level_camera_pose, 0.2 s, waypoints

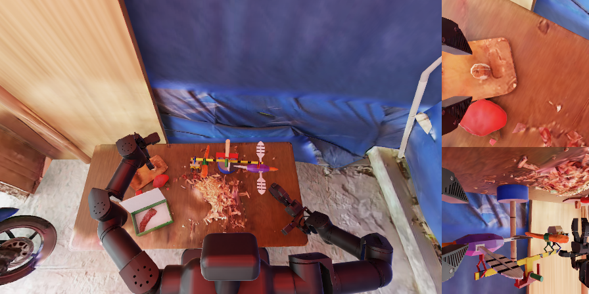R 249 1151 340, -66 -1 75, 2 -100 0, 61. L -406 1158 481, 0 100 0, 48 0 -88, 61. Camera 1268, -1 90 44, 100 1 0
R562788335434499575502400500061 L399790370500600500548500412061

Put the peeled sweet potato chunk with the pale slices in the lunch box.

R562788335435500576501400500061 L397792370500600499549499413062
